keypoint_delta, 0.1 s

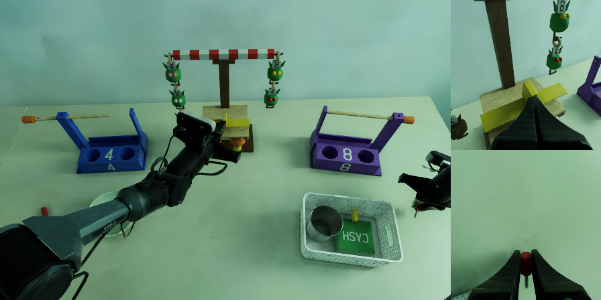R 493 724 316, 0 100 3, 84 1 -54, 12. L -21 551 440, 46 25 85, 88 0 -47, 0. Camera 766, -1 83 56, 100 2 0

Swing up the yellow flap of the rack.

R504512499510500488489500501 L500500500500500500500500500
